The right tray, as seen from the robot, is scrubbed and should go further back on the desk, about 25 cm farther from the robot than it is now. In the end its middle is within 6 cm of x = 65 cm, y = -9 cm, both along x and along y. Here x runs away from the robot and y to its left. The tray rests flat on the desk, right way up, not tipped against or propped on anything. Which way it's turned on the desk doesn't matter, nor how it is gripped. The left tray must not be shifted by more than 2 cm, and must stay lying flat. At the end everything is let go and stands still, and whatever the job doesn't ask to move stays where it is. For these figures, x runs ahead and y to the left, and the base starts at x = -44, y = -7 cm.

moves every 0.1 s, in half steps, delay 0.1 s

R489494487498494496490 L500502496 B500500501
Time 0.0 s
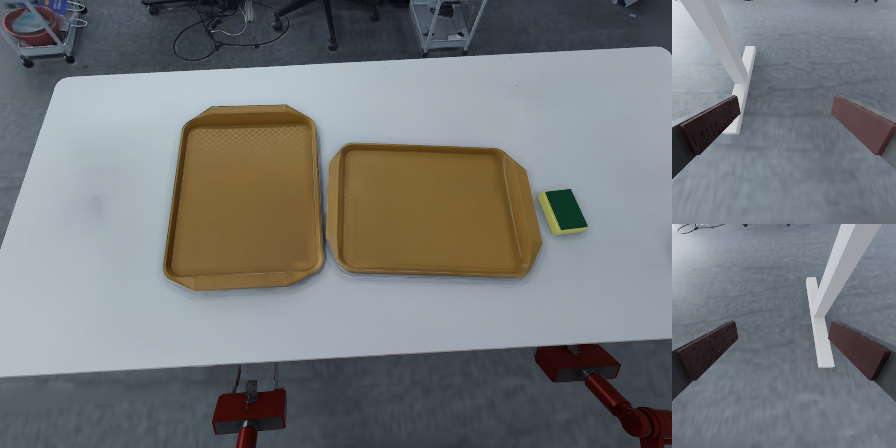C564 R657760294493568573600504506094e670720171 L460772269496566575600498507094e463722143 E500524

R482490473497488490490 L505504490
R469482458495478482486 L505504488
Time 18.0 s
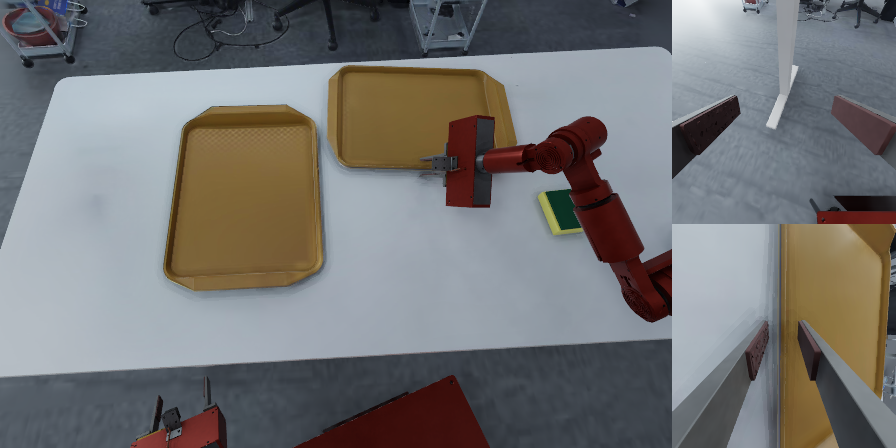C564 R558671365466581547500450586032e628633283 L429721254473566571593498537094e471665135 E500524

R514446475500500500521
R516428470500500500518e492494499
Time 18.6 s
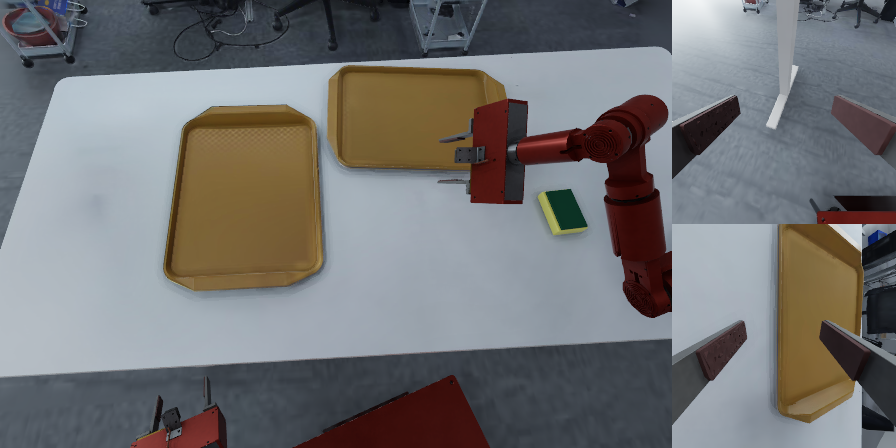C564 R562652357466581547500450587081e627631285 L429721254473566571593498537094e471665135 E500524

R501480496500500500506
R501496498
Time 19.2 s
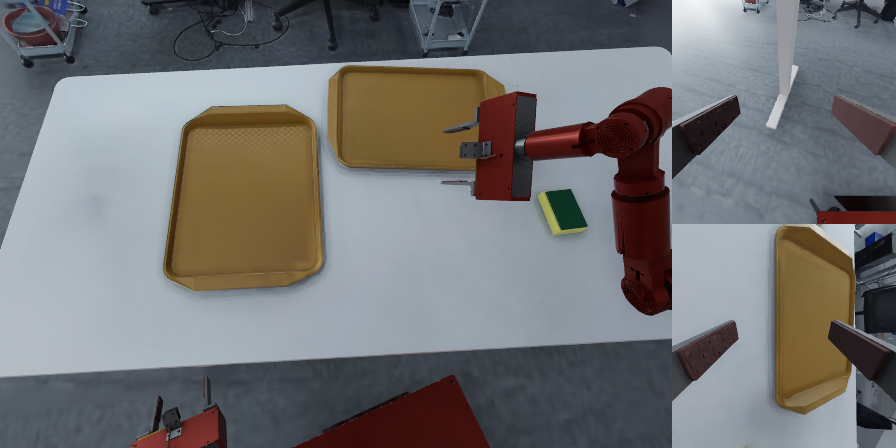C564 R562648356465581547500450586093e626630285 L429721254473566571593498537094e471665135 E500524

hold
hold
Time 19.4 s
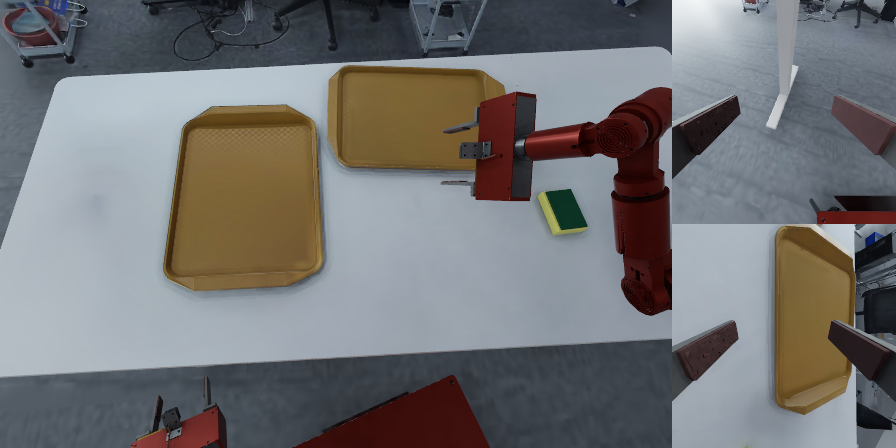C564 R562648356466581547500450586093e626630285 L429721254473566571593498537094e471665135 E500524

hold
hold
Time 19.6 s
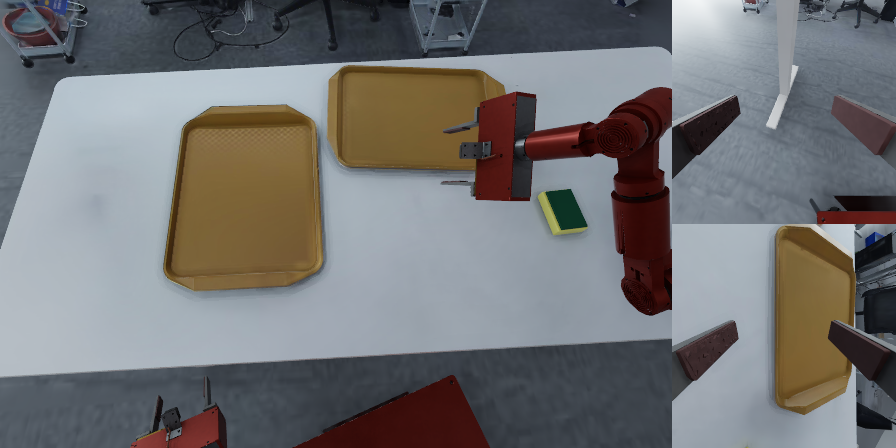C564 R562648356466581547500450586093e626630285 L429721254473566571593498537094e471665135 E500524

hold
hold
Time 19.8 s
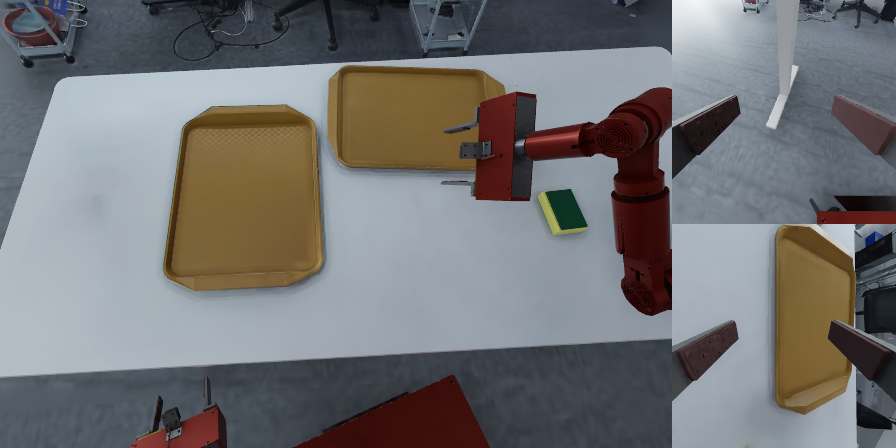C564 R563648356466581547500450587093e626630285 L429721254473566571593498537094e471665135 E500524

hold
hold
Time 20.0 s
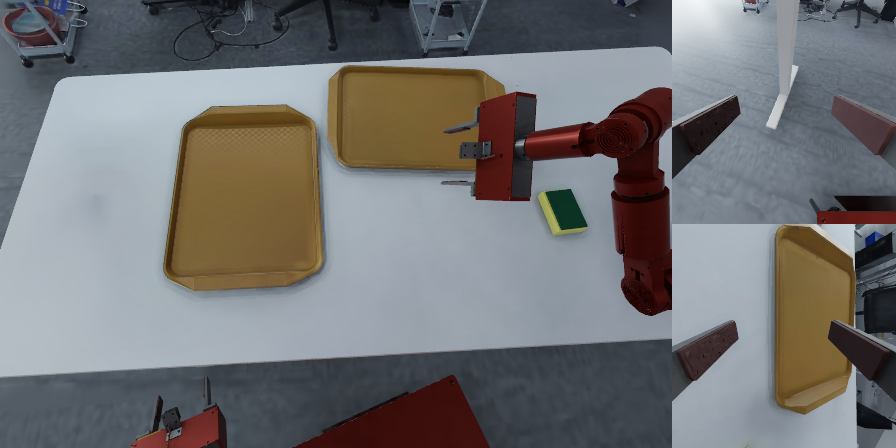C564 R563648356466581547500450587093e626630285 L429721254473566571593498537094e471665135 E500524

hold
hold
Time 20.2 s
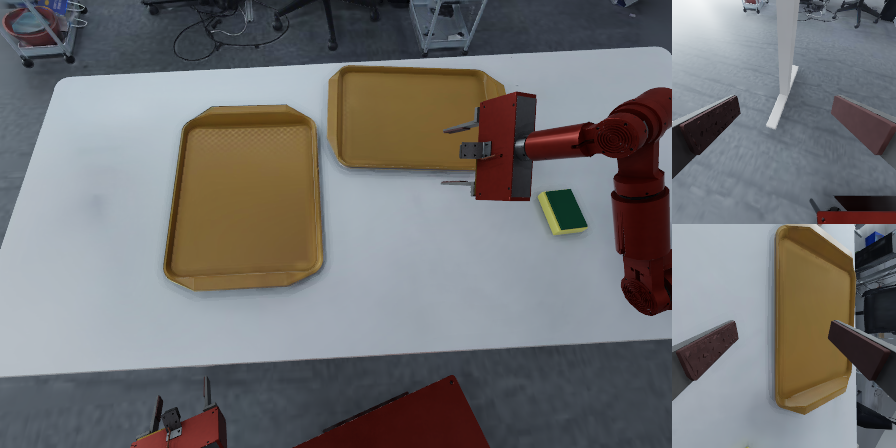C564 R563648356466581547500450587093e626630285 L429721254473566571593498537094e471665135 E500524

hold
hold
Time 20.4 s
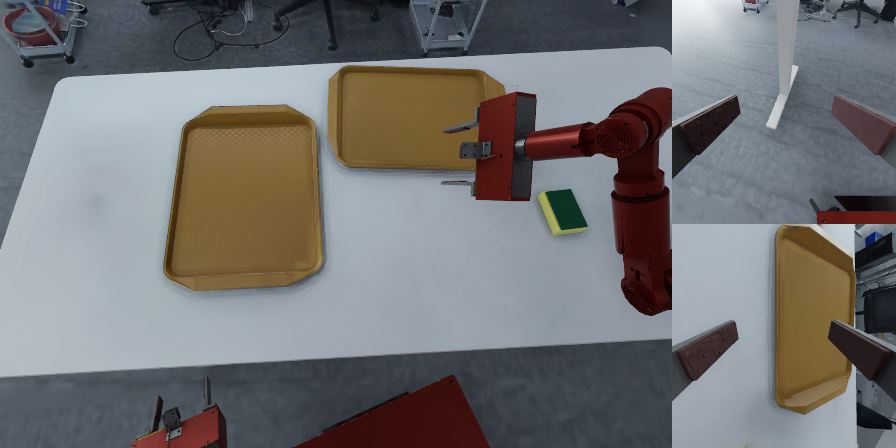C564 R563648356466581547500450586093e626630285 L429721254473566571593498537094e471665135 E500524

done
